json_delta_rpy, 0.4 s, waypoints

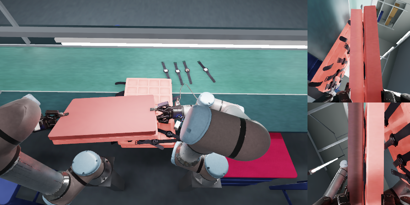R 266 2 221, -6 100 -2, -42 -5 -91, 48. L 238 462 209, 32 -94 -11, 42 4 91, 46. Camera -178 -6 1056, 53 0 -85, 1 -100 1

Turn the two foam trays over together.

{"right": {"position": {"x": -90.7, "y": 58.3, "z": 60.4}, "rotation": {"roll": -2.8, "pitch": 29.0, "yaw": -0.6}, "grip": 0.10}, "left": {"position": {"x": -98.2, "y": 56.8, "z": 56.3}, "rotation": {"roll": 4.2, "pitch": 29.0, "yaw": 7.4}, "grip": 0.07}}
